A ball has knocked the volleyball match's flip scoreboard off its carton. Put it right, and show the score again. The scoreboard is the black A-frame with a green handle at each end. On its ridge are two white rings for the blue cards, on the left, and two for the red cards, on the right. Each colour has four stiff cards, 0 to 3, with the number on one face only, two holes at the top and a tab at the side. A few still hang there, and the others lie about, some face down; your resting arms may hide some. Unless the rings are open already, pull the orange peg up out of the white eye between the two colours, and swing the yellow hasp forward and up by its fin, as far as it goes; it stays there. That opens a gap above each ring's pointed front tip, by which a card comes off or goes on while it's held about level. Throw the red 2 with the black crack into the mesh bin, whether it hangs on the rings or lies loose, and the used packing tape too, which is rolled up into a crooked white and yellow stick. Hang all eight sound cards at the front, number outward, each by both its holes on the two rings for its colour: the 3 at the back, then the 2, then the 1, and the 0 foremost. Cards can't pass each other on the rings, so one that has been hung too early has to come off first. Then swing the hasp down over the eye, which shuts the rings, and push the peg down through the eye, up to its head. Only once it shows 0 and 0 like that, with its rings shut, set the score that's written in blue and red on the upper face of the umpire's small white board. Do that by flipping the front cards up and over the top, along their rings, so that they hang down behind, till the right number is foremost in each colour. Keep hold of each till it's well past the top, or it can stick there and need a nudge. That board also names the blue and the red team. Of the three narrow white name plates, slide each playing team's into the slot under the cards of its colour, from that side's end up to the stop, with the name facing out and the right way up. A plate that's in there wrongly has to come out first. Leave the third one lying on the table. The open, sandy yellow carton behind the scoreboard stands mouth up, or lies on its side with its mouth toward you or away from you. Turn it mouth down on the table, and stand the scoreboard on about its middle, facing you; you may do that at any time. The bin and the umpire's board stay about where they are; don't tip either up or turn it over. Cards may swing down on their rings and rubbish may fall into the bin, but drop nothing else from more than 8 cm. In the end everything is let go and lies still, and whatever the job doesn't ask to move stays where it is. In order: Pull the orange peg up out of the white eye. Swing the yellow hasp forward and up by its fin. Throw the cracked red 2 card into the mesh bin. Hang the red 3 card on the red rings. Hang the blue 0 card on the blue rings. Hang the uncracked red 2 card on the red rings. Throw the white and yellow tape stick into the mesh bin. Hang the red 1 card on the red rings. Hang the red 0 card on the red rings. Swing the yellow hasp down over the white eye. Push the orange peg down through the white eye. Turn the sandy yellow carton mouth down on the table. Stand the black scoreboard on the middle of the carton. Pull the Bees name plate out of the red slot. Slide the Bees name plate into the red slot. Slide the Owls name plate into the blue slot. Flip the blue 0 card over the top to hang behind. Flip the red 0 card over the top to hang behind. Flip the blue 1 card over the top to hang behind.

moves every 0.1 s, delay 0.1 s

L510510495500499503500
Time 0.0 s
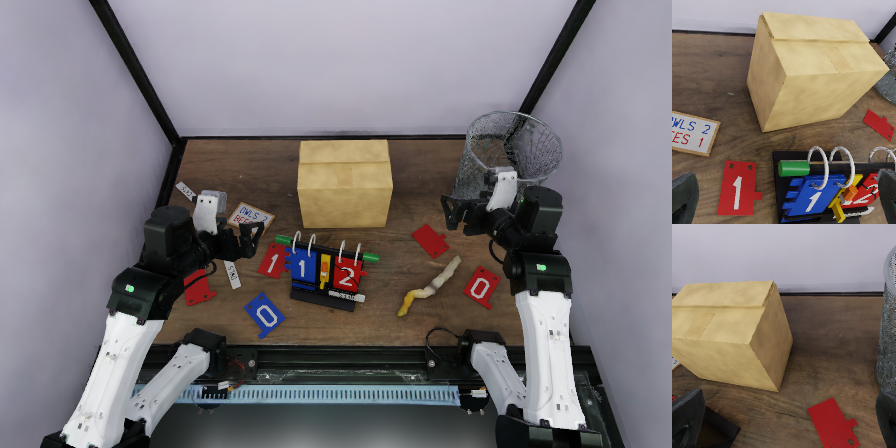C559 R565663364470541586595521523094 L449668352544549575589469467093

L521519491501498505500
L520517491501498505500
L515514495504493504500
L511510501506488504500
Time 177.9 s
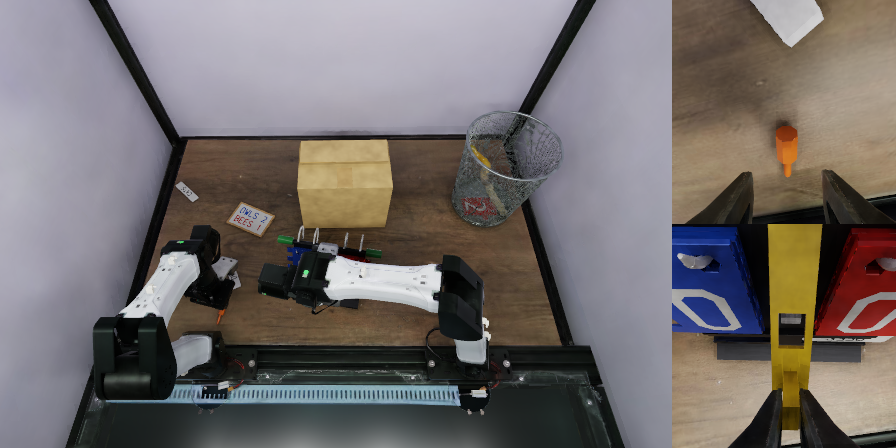C559 R490710333509589545598499482009 L421733330499600493596499473035

R499516507522502497493
R499517508523503497493
R499518510525503496493
R499518512527503496493
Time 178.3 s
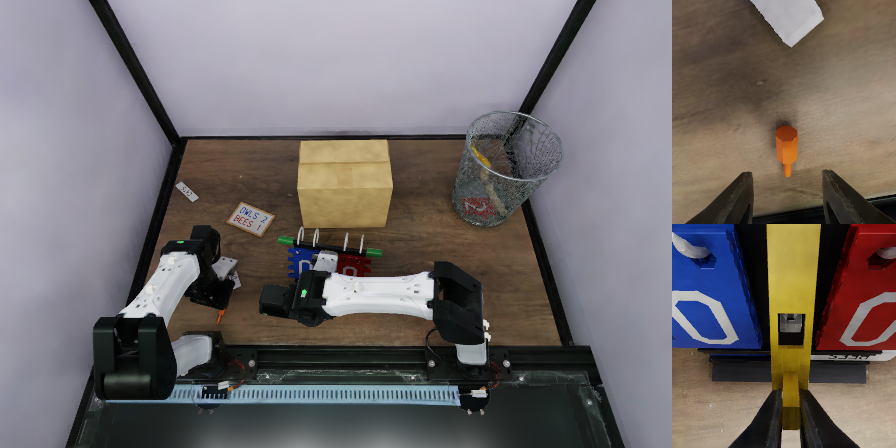C559 R491714334511579560598500483009 L421733330499600493596499473035

R499518514527503496493
R499517514528503496493
R499516515527503496493
R499515515527503496493
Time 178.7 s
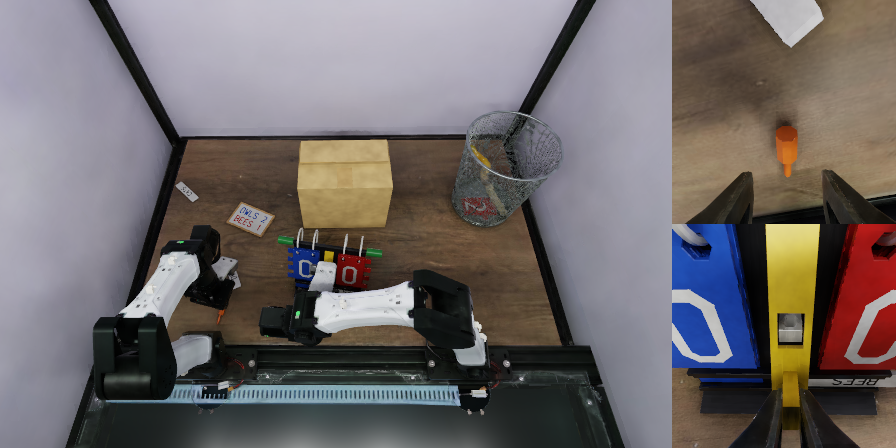C559 R491719336515563576598499481009 L421733330499600493596499473035

R499512513521502497493
R499510512519501498493
R500508511517501498493
R500509511518501497493
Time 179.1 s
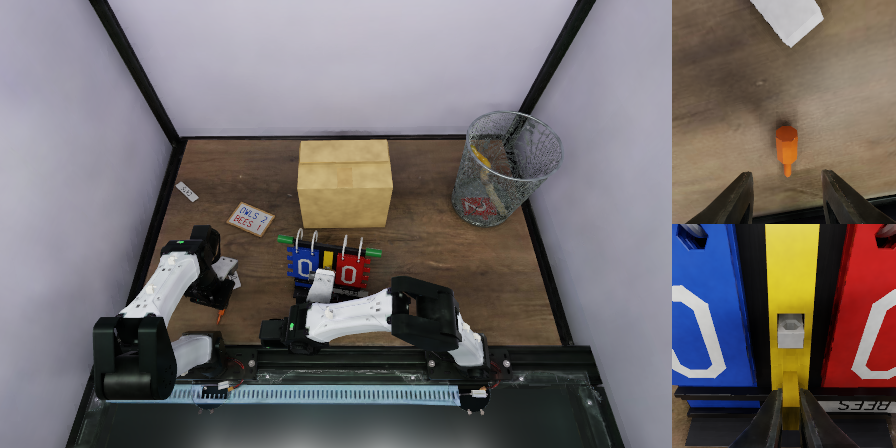C559 R491721338517551585598500480009 L421733330499600493596499473035

R500507509516501498493
R500507509516501498493
R500507509516500498493
R500506508514500499493
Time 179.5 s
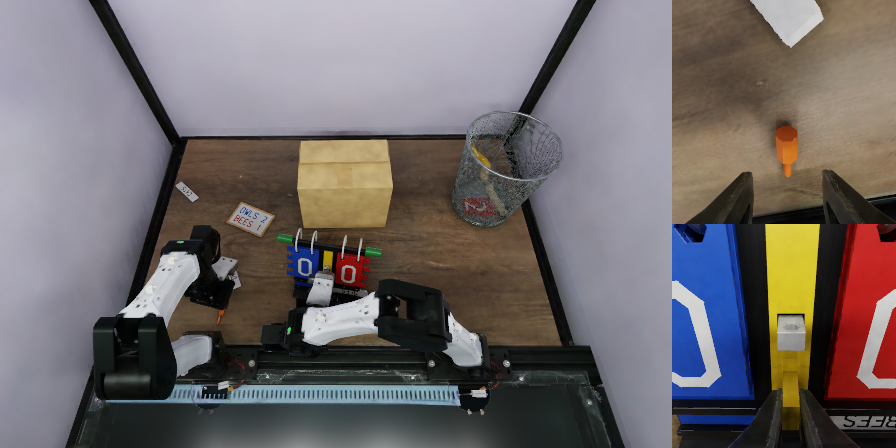C559 R491723341519539590598500480009 L421733330499600493596499473035

R500504506511500499493
R499503503508500500493
R499502503506500500493
R499502502506500500493
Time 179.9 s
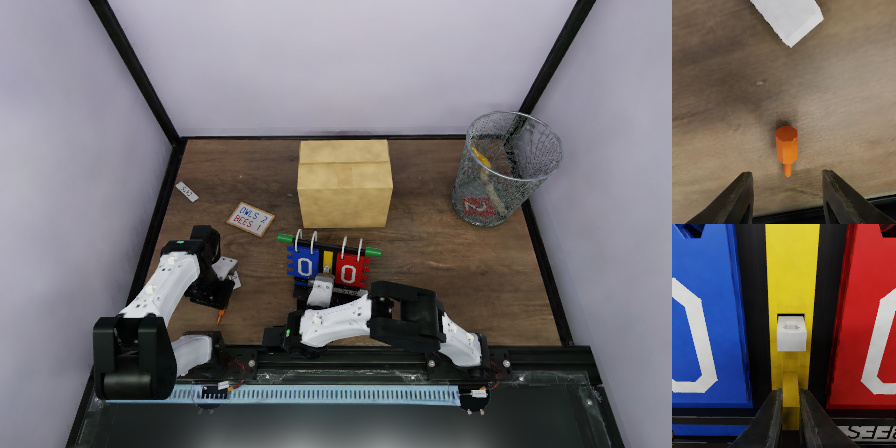C559 R491724342519534592598500480009 L421733330499600493596499473035

R499502502505500500493
R499502502505500500493
R499502502504500500493
R499502502
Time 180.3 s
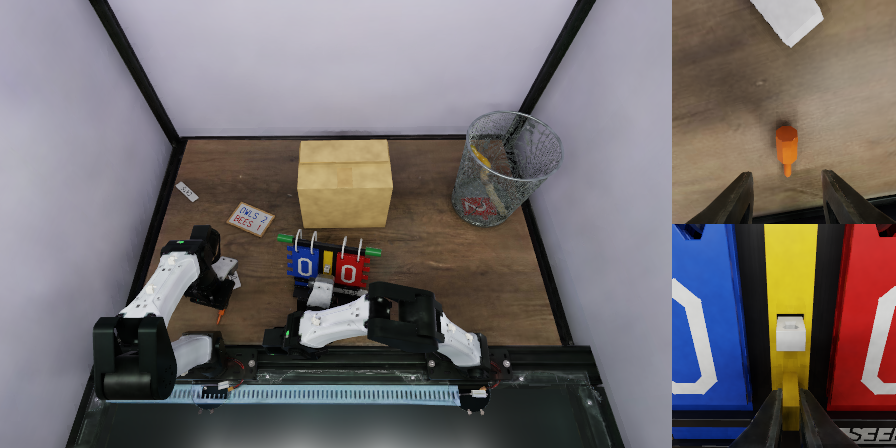C559 R491724342519531593598501480009 L421733330499600493596499473035

R499502501501500500521
R499502501501500500521
R499502501500500500518
R500503500
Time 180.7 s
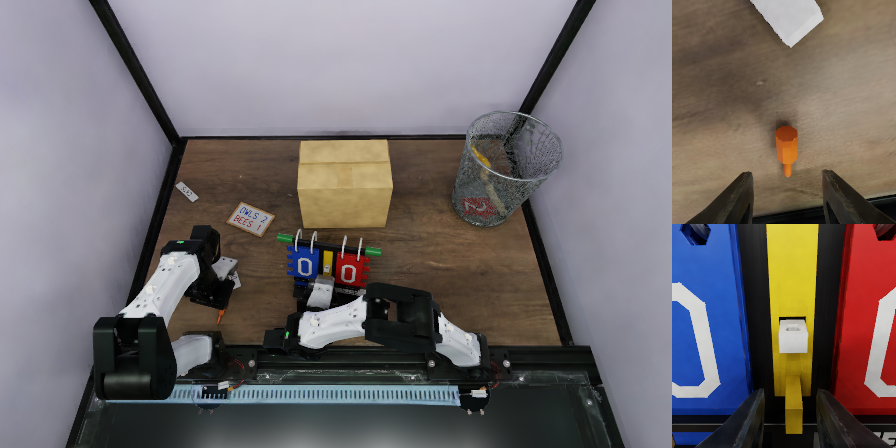C559 R491724342518528594598502480028 L421733330499600493596499473035

R500502499
R501502499
R501502498
R501502498
R501501498
R501501498
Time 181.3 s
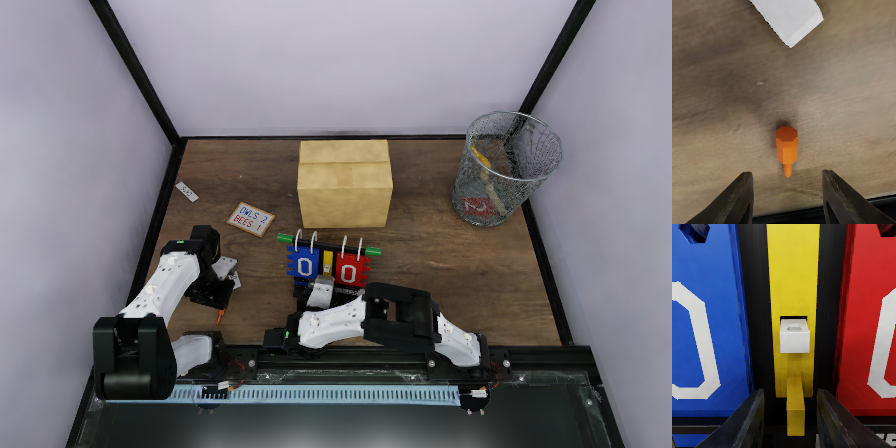C559 R491724343519528594598503480028 L421733330499600493596499473035

hold
hold
hold
R500498500 L500506500
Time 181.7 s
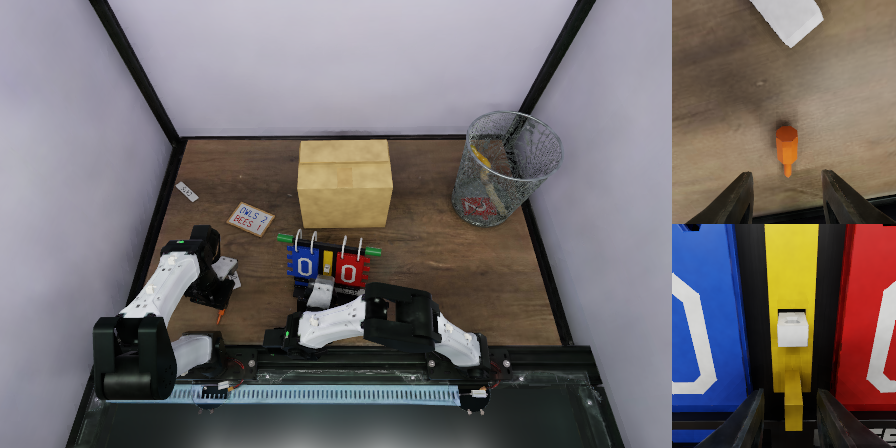C559 R491725342519530593598502479028 L421733330499600493596499473035

R500497500 L500511500
R500497500 L500515499
R500497500 L500516499
R500497500 L499518497
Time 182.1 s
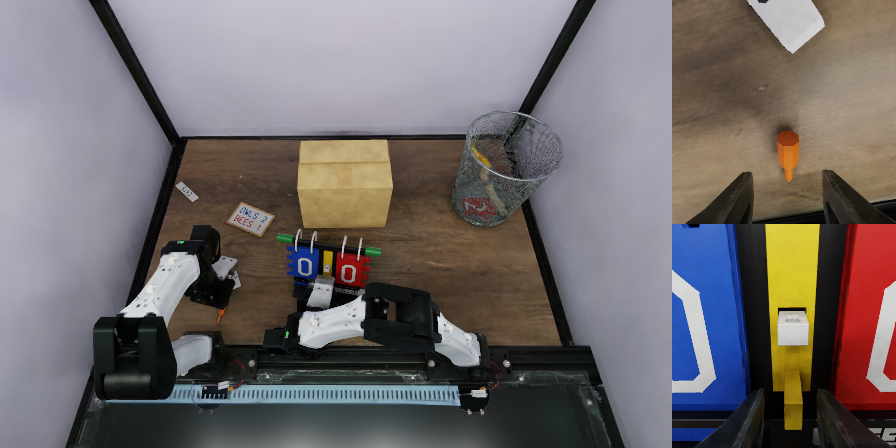C559 R491725342519530593598501480028 L421734330499600494596500473035

R500497500 L499517497
R500498500 L499518497
R500498500 L500518497
R500498500 L500517497
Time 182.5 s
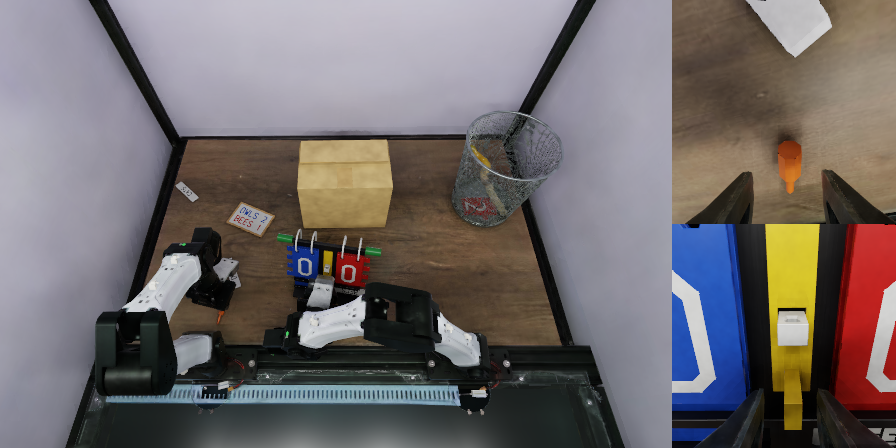C559 R491725342519530593598501480028 L421737330499600494596500474035

L500514497
L500511496
L500509496
L500509495
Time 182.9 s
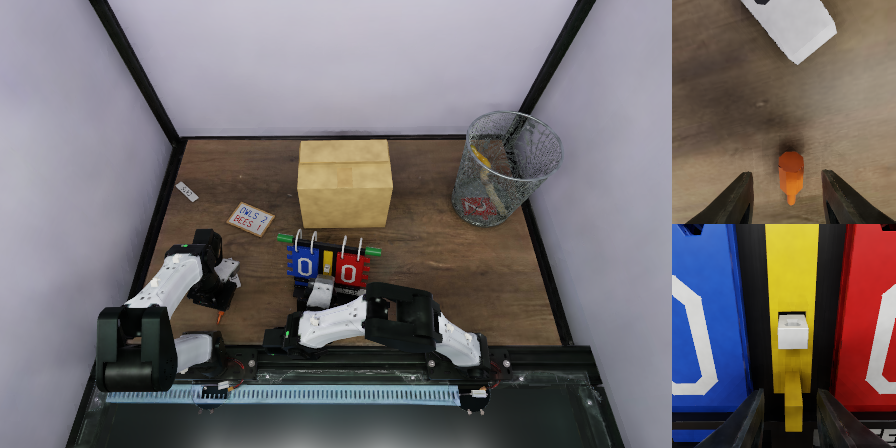C559 R491724342519530593598502480028 L421738331499600495596500473035

L500509494
L500509494
L500507495
L500504498
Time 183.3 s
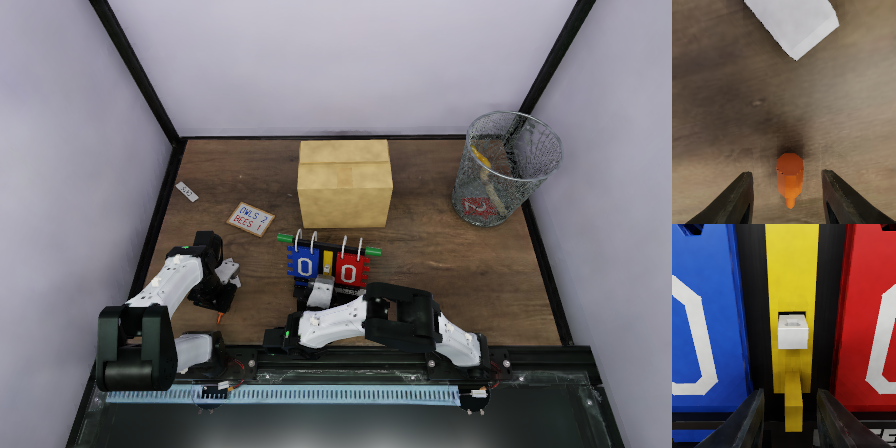C559 R491724342519530593598502480028 L421740330499600493596500473035

hold
hold
hold
hold
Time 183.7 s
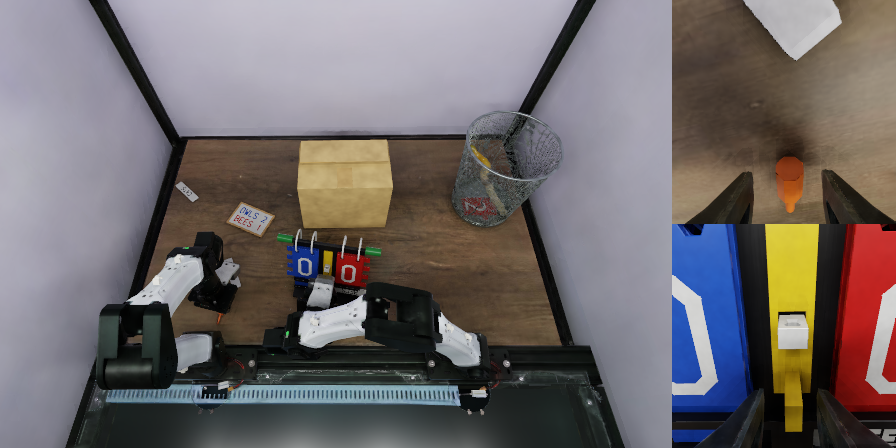C559 R491724342519530593598502480028 L421741330499600493596500473035

L501502499
L501503499
L501503500499500500465
L501502500500500500465
L501501501500500500482
L501500501500500500488
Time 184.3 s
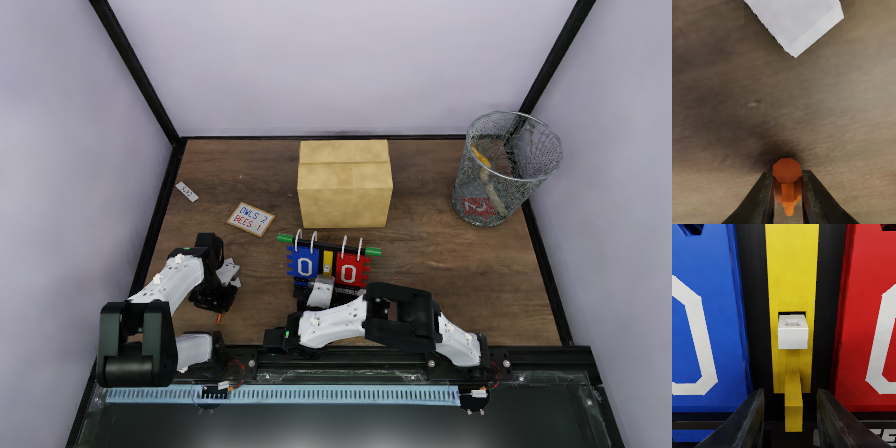C559 R491724342519530593598502480028 L421741329499600492596499473013

L501500501500500500488
L501500501500500500488
L501492501
L500483501
L500474501
L500466502
L500472502
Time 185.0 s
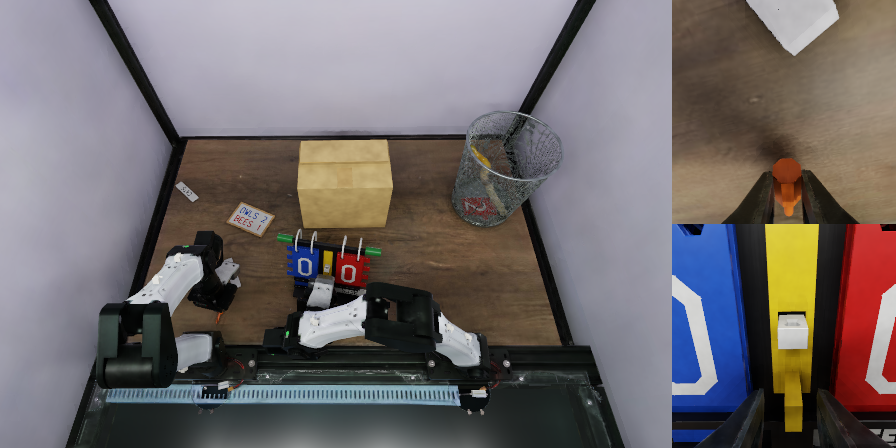C559 R491724342519530593598502480028 L421737330499600493596499473013

L500481498
L501490495
L501492497
L501492499
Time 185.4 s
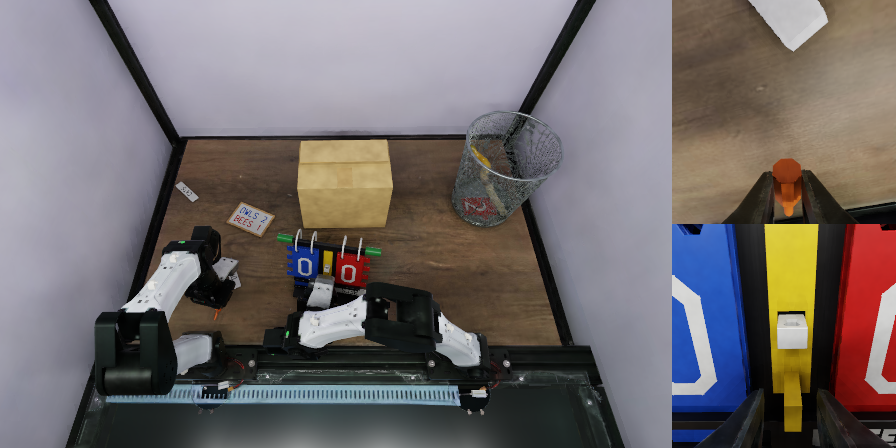C559 R491724342519530593598501480028 L421735330499600492596499473013

L500492500
L500493501
L500494502
L500497501
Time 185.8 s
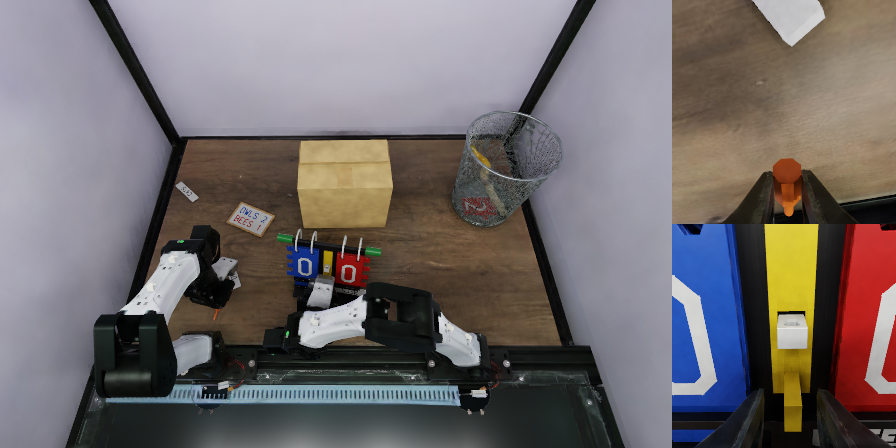C559 R491724342519530593598501480028 L421733330499600493596499473013

hold
hold
hold
hold
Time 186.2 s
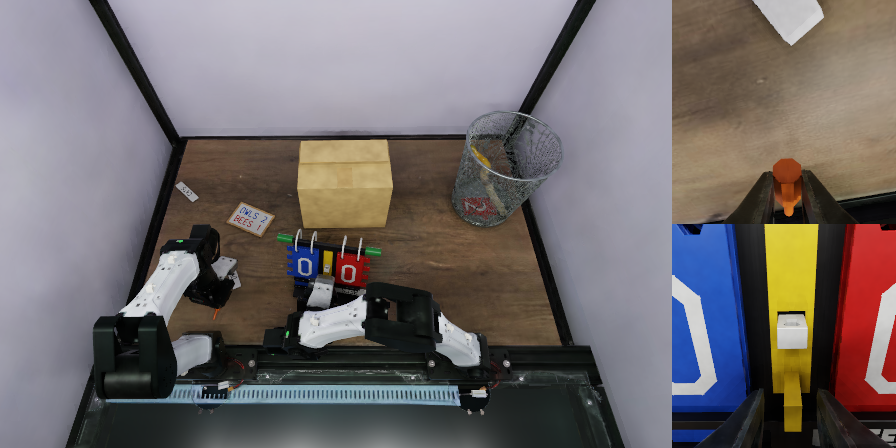C559 R491724342519530593598501480028 L421733329499600492596499473013

R500494489 L511495505506499499490
R500488479500499500500 L522491508510499498490
R507478474500497500500 L533486511515499497490
R512470472499495501500 L539484512517497496490
R517469477498495502500 L536486511515495496490
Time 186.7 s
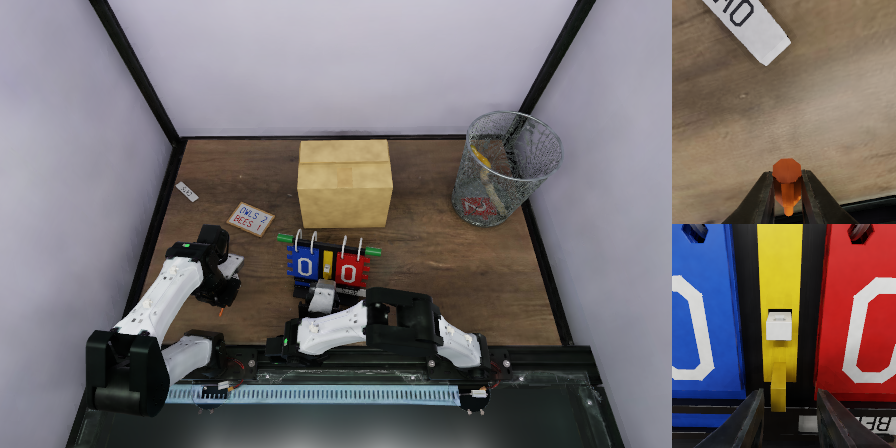C559 R492722338518529594598499482028 L427729331499600503595502470013

R527467487497496502500 L534487513515493495490
R531471494497496501500 L532487516515492495490
R535474498497496500500 L533486519517492495490
R524482498497496499500 L526487519515493496490
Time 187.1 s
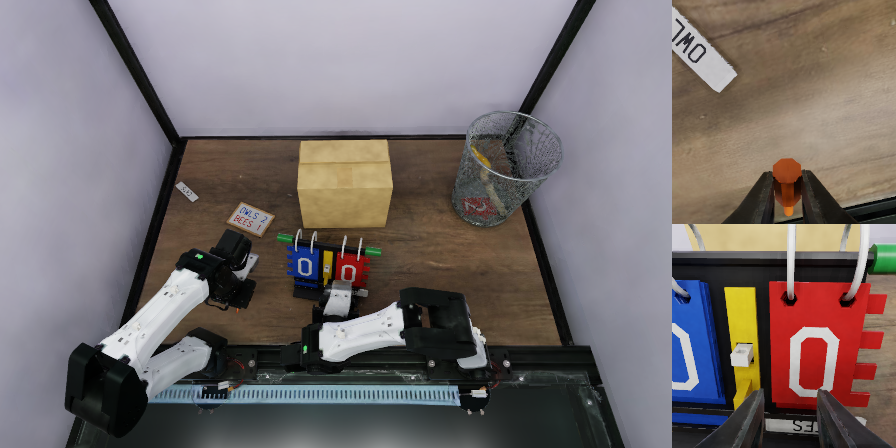C559 R503709334512529595599501487028 L439725332504599516595501470013

R522483500497496500500 L526487520516493496490
R524485502498495499500 L527485522517493496490
R531483505498495498500 L533483523520494496490
R524483504498496499500 L529484522518494495490
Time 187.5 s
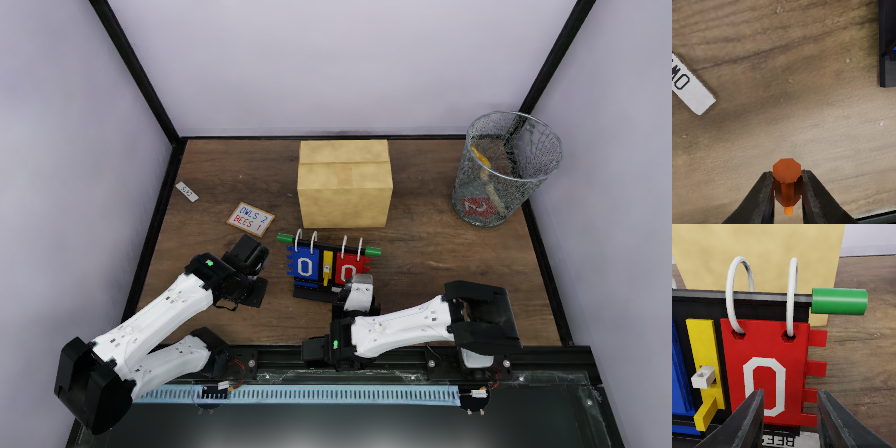C559 R513703334508531595600501491028 L447722334506596527596502471013

R522481507499496499500 L528484523518493495490
R524483510499497497500 L528483524518493495490
R531483512500497496500 L534481524520494495490
R523483510500497497500 L531483522518495495490
